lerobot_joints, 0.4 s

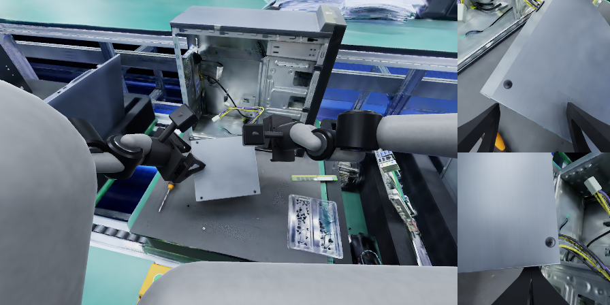R joints -61 54 -78 -122 8 22 -12, 482 -7 124, 50 57 -66, 78 5 63, 0. L joints -49 88 -68 -134 51 12 -9, 428 145 127, 50 -57 -65, -79 -60 -8, 62. Torso joints 659. Base. Camera 61 55 507, 71 1 -70, 2 -100 0
{"right_j1.pos": -61.3, "right_j2.pos": 54.3, "right_j3.pos": -78.3, "right_j4.pos": -121.8, "right_j5.pos": 8.5, "right_j6.pos": 22.4, "right_j7.pos": -11.6, "right_grip.pos": 0, "left_j1.pos": -48.6, "left_j2.pos": 88.3, "left_j3.pos": -68.4, "left_j4.pos": -134.2, "left_j5.pos": 51.3, "left_j6.pos": 12.0, "left_j7.pos": -8.9, "left_grip.pos": 69, "t1.pos": 658.7, "forward.pos": 0.0, "left.pos": 0.0, "turn_left.pos": 0.0}

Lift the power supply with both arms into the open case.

{"right_j1.pos": -65.0, "right_j2.pos": 53.2, "right_j3.pos": -81.3, "right_j4.pos": -123.6, "right_j5.pos": 1.2, "right_j6.pos": 25.0, "right_j7.pos": -10.5, "right_grip.pos": 0, "left_j1.pos": -46.4, "left_j2.pos": 90.4, "left_j3.pos": -69.3, "left_j4.pos": -132.8, "left_j5.pos": 39.1, "left_j6.pos": 1.2, "left_j7.pos": -8.1, "left_grip.pos": 67, "t1.pos": 658.7, "forward.pos": -0.1, "left.pos": 0.0, "turn_left.pos": 0.0}
